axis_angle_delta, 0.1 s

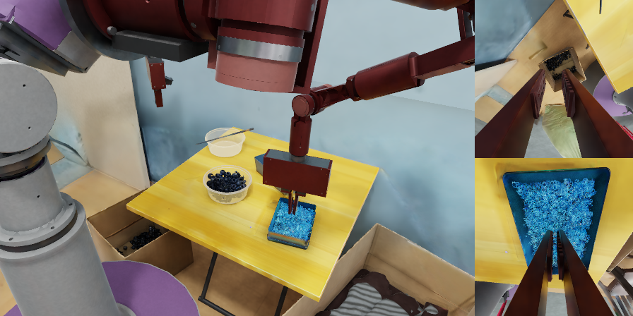R 342 -292 58, 0 -1 -100, 21 -98 1, 4. L 451 287 190, 0 1 -100, -62 -78 0, 18. Camera -318 -553 654, 70 47 -53, 55 -83 0

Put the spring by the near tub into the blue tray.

right position: 0.8 -0.2 -1.0; rotation: 0.33 -0.94 0.07 0.2; gripper: 0.0
left position: 0.0 0.0 0.0; gripper: 1.9
